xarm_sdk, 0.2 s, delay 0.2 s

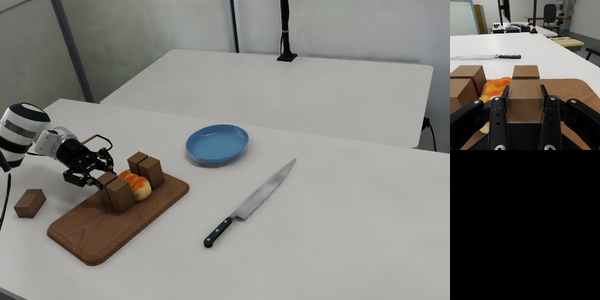R 531 175 85, -13 -95 -27, -99 14 -1, 46. Camera -18 -619 738, 67 49 -56, 51 -85 -12
arm.set_servo_cartesian([531.2, 175.2, 85.0, -178.0, -74.4, -100.0])
arm.set_gripper_position(444)

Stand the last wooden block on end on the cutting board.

arm.set_servo_cartesian([529.6, 174.8, 85.1, -180.7, -74.7, -97.5])
arm.set_gripper_position(635)
